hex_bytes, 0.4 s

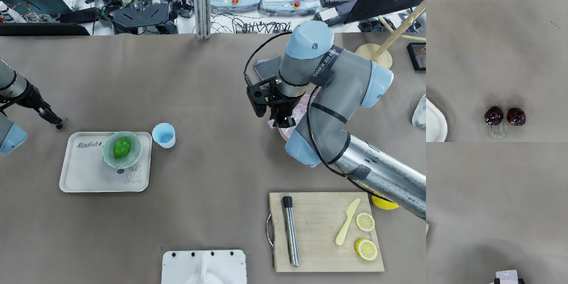R 190 648 301, 3 100 -7, -29 8 95, 20. L -570 757 375, 0 100 0, -70 0 71, 76. Camera 823, 0 94 34, 100 0 0

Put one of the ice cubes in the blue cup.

C9EA019237B47EAA63FFF80080080080080080021E
